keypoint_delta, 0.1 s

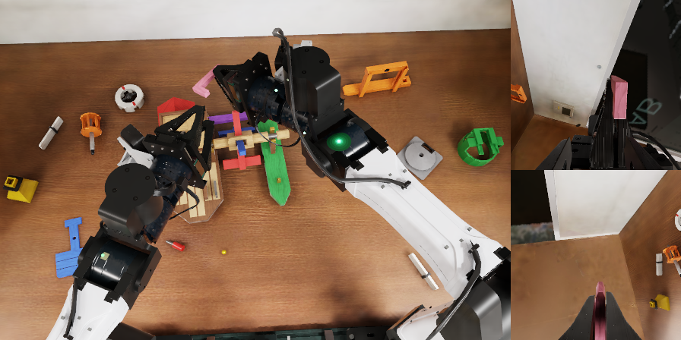R -53 561 390, -76 27 59, 21 96 -16, 6. L -80 568 311, 37 12 92, -22 -95 21, 34. Camera 914, 0 93 37, 100 0 0

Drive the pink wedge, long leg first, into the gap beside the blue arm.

R500500500501506499499495501 L500488513505491499506501498
